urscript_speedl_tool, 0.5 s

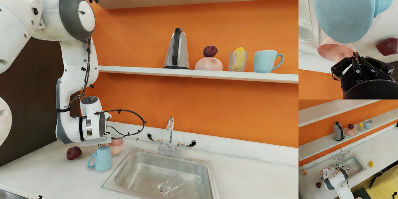R -267 399 788, -7 84 53, -96 9 -25, 7. Camera 576, 1 16 99, 100 -5 0

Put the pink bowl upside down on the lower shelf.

speedl(in_tool([-0.034, -0.008, -0.058, 0.02, 0.03, -0.06]), a=5)
rq_move(255)
